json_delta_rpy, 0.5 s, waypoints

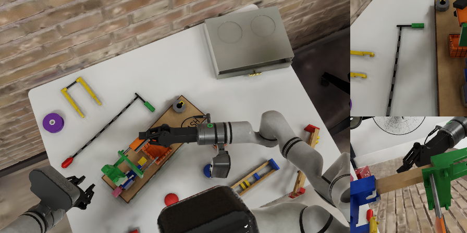R 315 31 158, 34 94 0, 23 -8 97, 10. L 264 209 138, 31 -39 -87, -88 -47 -11, 25. Camera 116 27 990, 25 -11 -96, -39 -92 0

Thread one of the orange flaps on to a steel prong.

{"right": {"position": {"x": -4.4, "y": 10.7, "z": 2.4}, "rotation": {"roll": -0.2, "pitch": -0.1, "yaw": -0.1}, "grip": 0.00}, "left": {"position": {"x": 0.0, "y": -0.3, "z": 0.0}, "rotation": {"roll": -0.1, "pitch": 0.0, "yaw": 0.0}}}
